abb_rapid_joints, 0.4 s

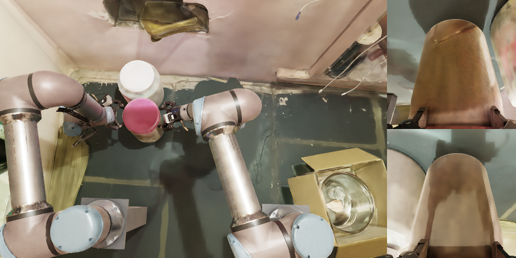R joints 107 6 77 -196 -39 -61, 491 204 264, 0 82 -57, -100 0 0, 87. L joints 105 -4 90 -156 -142 115, 492 363 263, 0 -82 -57, 100 0 0, 87. Camera 77 1 1629, 26 1 -97, 3 -100 0
T_ROB_R: MoveAbsJ [107.5,5.9,77.5,-195.8,-38.9,-61.2], vmax, fine, tool0;
T_ROB_R: g_MoveTo 87.0;
T_ROB_L: MoveAbsJ [105.0,-3.7,89.8,-156.4,-142.2,115.2], vmax, fine, tool0;
T_ROB_L: g_MoveTo 87.3;

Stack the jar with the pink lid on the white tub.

T_ROB_R: MoveAbsJ [107.4,5.8,77.5,-195.9,-38.8,-61.2], vmax, fine, tool0;
T_ROB_R: g_MoveTo 87.6;
T_ROB_L: MoveAbsJ [105.0,-3.8,89.8,-156.4,-142.3,115.2], vmax, fine, tool0;
T_ROB_L: g_MoveTo 87.1;
